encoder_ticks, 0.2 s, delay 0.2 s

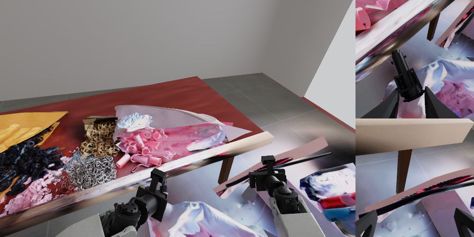R joints 6 -10 -2 106 0 -41 -1, 608 -303 -19, 86 -11 -49, -2 -98 18, 89. L joints 9 53 -42 -128 66 38 -36, 474 114 44, 69 -34 -64, -44 -90 0, 29. Torso joints -485. Base. Camera 153 58 628, 79 0 -61, 0 -100 0
2112,1938,2030,3254,2053,1586,2039,89,2154,2649,1574,587,2797,2478,1638,29,-485,0,0,2048

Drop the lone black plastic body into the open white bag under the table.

2112,1938,2030,3254,2053,1586,2039,90,2184,2587,1493,613,2783,2488,1585,0,-485,0,0,2048
